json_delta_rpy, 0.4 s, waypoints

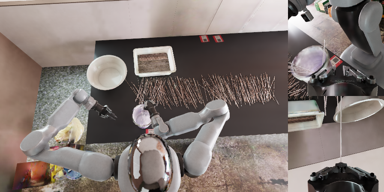R 449 4 410, 93 35 -14, -32 92 21, 1. L 305 224 327, -37 -68 -63, -71 65 -27, 19. Camera 52 12 1389, 37 -1 -93, -4 -100 -1

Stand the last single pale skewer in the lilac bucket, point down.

{"right": {"position": {"x": -31.8, "y": 4.0, "z": -82.7}, "rotation": {"roll": -0.1, "pitch": 0.0, "yaw": 1.9}, "grip": 0.00}, "left": {"rotation": {"roll": 0.0, "pitch": -0.1, "yaw": 0.0}, "grip": 0.20}}
